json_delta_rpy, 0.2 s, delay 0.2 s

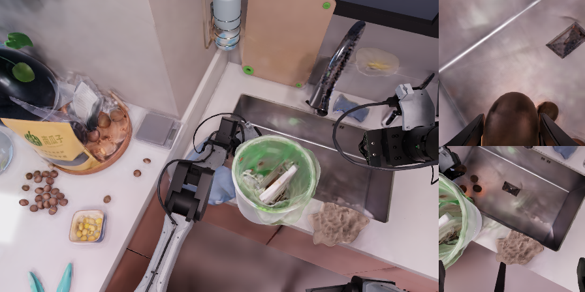R 283 -295 315, 45 -1 -89, 2 -100 2, 98. L 550 -83 -160, 34 -60 -72, -90 -43 -7, 40. Camera 54 56 842, 45 -3 -89, -10 -99 -2

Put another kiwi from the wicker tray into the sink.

{"left": {"position": {"x": 0.0, "y": -0.6, "z": -0.4}, "grip": 0.38}}
